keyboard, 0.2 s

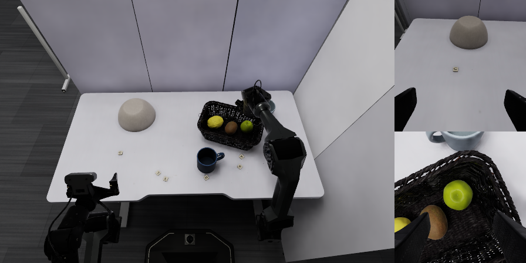R 238 802 577, 21 95 24, 72 2 -69, 71. L -330 724 266, -6 52 85, 100 3 6, 100. Camera 946, 0 85 53, 100 0 0

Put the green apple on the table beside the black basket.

R> a5 f7 w7 k2 q3
